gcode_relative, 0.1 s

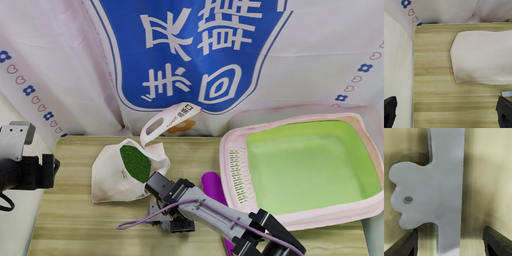R 241 38 16, 0 1 -100, 99 14 0, 57. L 276 355 329, 51 0 -86, 2 -100 1, 90. Camera 71 -5 943, 45 3 -89, 6 -100 0

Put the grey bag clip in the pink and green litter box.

T1 G91 G1 X0.0 Y0.0 Z0.6 A0.0 B0.0 C0.0 S55.5
